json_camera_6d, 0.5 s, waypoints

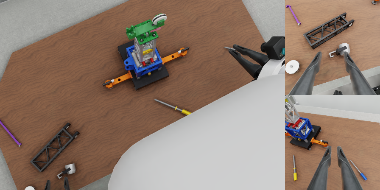R 188 -90 679, -65 -57 51, 73 -66 20, 11. L -182 190 729, -12 -74 66, 99 -17 -1, 36. Camera 817, 0 -17 -99
{"right": {"position": [0.188, -0.090, 0.679], "rotation": [-0.221, -0.495, -0.840, 0.727, -0.658, 0.196], "gripper": 0.011}, "left": {"position": [-0.182, 0.190, 0.729], "rotation": [-0.124, -0.645, -0.754, 0.985, -0.171, -0.015], "gripper": 0.036}}

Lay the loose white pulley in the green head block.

{"right": {"position": [0.209, -0.099, 0.677], "rotation": [-0.245, -0.466, -0.850, 0.698, -0.693, 0.179], "gripper": 0.011}, "left": {"position": [-0.203, 0.210, 0.730], "rotation": [-0.164, -0.692, -0.703, 0.970, -0.243, 0.013], "gripper": 0.037}}
